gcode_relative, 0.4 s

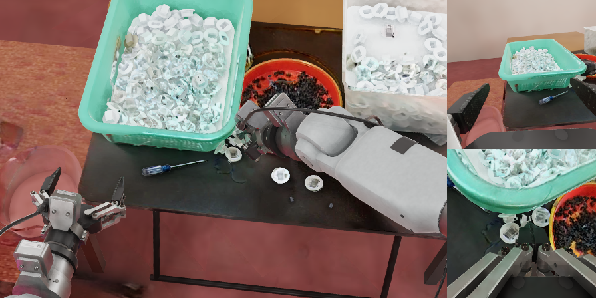R 712 -34 29, 50 41 -76, 77 -62 17, 1. L 546 211 170, 96 -14 -25, -14 -99 0, 100. Camera 12 -14 1095, 53 1 -85, 2 -100 0

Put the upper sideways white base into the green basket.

T1 G91 G1 X-38.2 Y-30.2 Z74.4 A0.8 B-2.2 C0.8 S0.0
